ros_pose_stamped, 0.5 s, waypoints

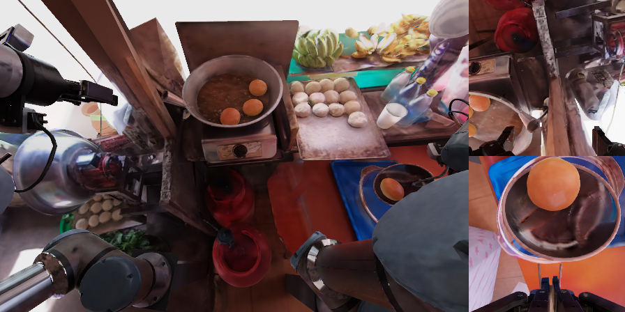R 359 -595 165, -19 -33 -92, 98 -8 -17, 6. L 373 355 427, 50 -3 -87, 1 100 -3, 88. Camera 85 -12 759, 46 10 -88, 11 -99 -5
right_pose: {position: {x: 0.3595, y: -0.5949, z: 0.1652}, orientation: {x: 0.712, y: 0.675, z: -0.186, w: 0.057}}
right_gripper: {position: 0.0058}
left_pose: {position: {x: 0.3734, y: 0.3548, z: 0.4270}, orientation: {x: 0.000, y: 0.966, z: -0.015, w: 0.257}}
left_gripper: {position: 0.0876}

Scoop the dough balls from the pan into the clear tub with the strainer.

right_pose: {position: {x: 0.3571, y: -0.6043, z: 0.1263}, orientation: {x: 0.708, y: 0.668, z: -0.218, w: 0.078}}
right_gripper: {position: 0.0000}
